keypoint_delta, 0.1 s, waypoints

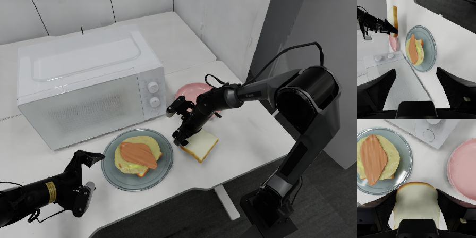R 24 647 469, -29 94 20, 58 1 81, 89. L -234 594 292, 44 63 64, -34 78 -53, 99. Camera 727, 0 77 64, 100 0 0

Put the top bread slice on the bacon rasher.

R462496495503499502499501494 L501500500498503497500496502
